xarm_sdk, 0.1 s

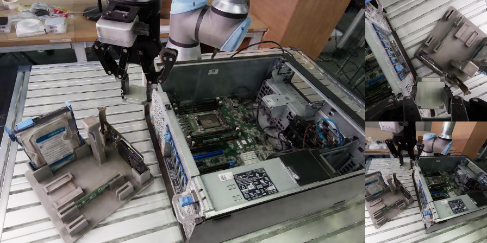R 402 -243 229, 0 0 -100, -43 -90 0, 41. Camera 751 -300 512, -64 29 -71, 31 94 11
arm.set_servo_cartesian([401.6, -243.0, 228.9, -179.9, 0.4, -25.7])
arm.set_gripper_position(402)

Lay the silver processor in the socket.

arm.set_servo_cartesian([367.6, -132.7, 229.1, -180.0, 0.3, -52.6])
arm.set_gripper_position(20)
